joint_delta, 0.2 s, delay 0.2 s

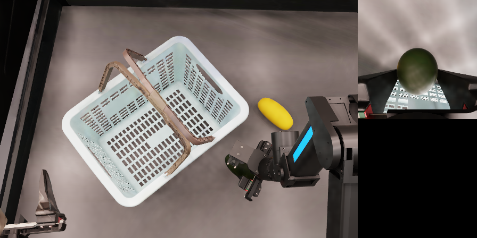R joints -1 149 48 26 -21 -55, 313 -198 85, 23 34 -91, -84 55 -1, 62. L joints 0 4 1 -3 -1 -1, 246 254 458, 99 2 -12, -2 100 -3, 84. Camera 147 -4 1019, 32 -2 -95, -6 -100 0

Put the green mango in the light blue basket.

R486268485261452465460
